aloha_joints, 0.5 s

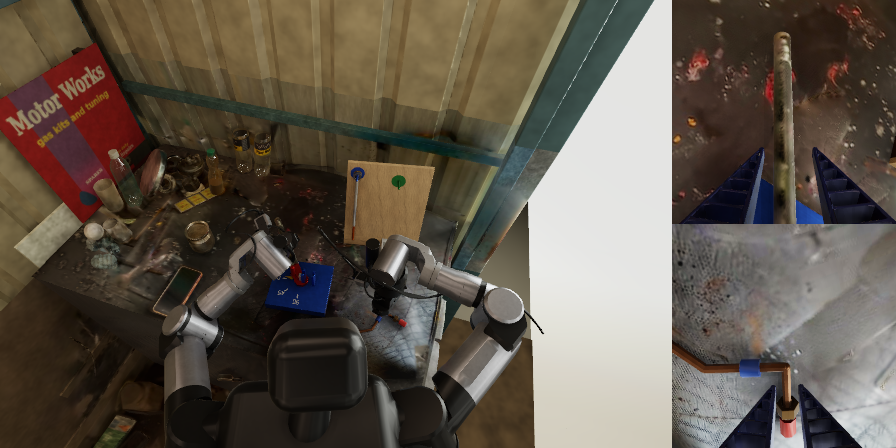R joints -85 -72 64 -109 -96 93 -83, 352 -231 29, 1 -1 -100, 79 -62 2, 21. L joints -72 35 -34 -91 35 90 13, 583 82 88, 69 -5 -72, 30 -89 34, 43. Camera -115 -40 1040, 63 -4 -78, -6 -100 0
[-1.261, 0.604, -0.594, -1.588, 0.608, 1.564, 0.224, 0.42, -1.492, -1.265, 1.121, -1.910, -1.672, 1.617, -1.448, 0.20]

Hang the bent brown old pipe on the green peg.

[-1.261, 0.604, -0.594, -1.588, 0.608, 1.564, 0.224, 0.43, -1.519, -1.274, 1.201, -1.919, -1.670, 1.557, -1.446, 0.19]
